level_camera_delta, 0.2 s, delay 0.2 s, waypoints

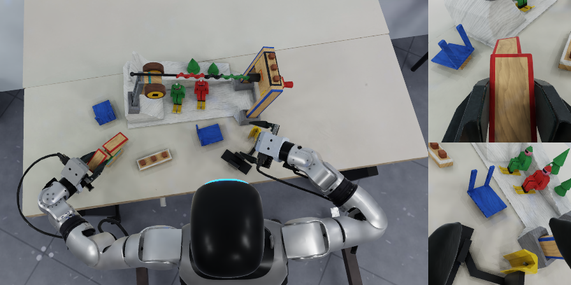R 85 904 302, -80 41 44, 33 -31 89, 77. L -310 951 262, 55 36 76, 76 18 -63, 31. Camera 1013, 0 95 31, 100 0 0

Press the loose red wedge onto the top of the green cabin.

R500499500500500500501 L503508501499501500486
